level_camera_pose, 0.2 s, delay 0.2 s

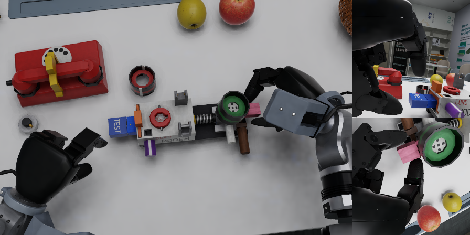R 135 714 272, -65 74 -17, -28 -2 96, 31, tips 4 63 128, 2 102 123, -41 42 60. L -132 685 181, 45 75 49, -52 66 -54, 46, tips 3 -56 120, -1 -116 127, -40 -49 61. Camera 776, 0 94 34, 100 0 0
R534679318435574483472498596031t500500500i500500500m500500500 L467671295545575549448566446046t500500500i500500500m500500500

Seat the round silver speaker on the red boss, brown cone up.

R537672318440578483469497595038 L453674302538578550470562427054
